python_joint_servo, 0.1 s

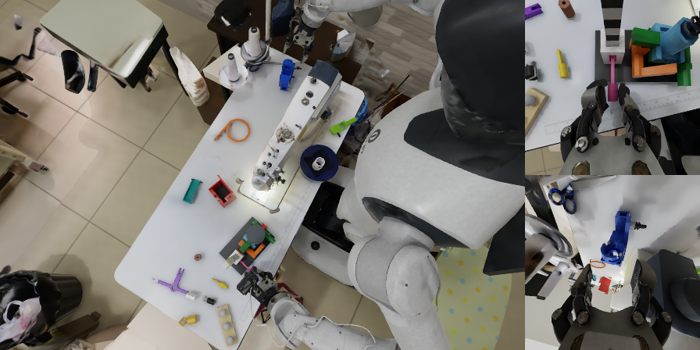R joints 10 -27 -21 -77 94 56 16, 479 -360 161, 18 32 -93, -94 -23 -26, 72. L joints -40 65 64 -107 64 -27 -8, 206 436 46, 72 -16 -67, -21 -98 0, 18. Camera 237 308 1017, 12 -21 -97, -87 -50 0
right.servo_j([0.177, -0.465, -0.372, -1.337, 1.638, 0.982, 0.276])
right.gripper.move(0.072)
left.servo_j([-0.690, 1.139, 1.109, -1.865, 1.115, -0.477, -0.139])
left.gripper.move(0.018)

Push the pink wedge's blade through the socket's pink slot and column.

left.servo_j([-0.708, 1.133, 1.116, -1.870, 1.108, -0.468, -0.161])
left.gripper.move(0.000)
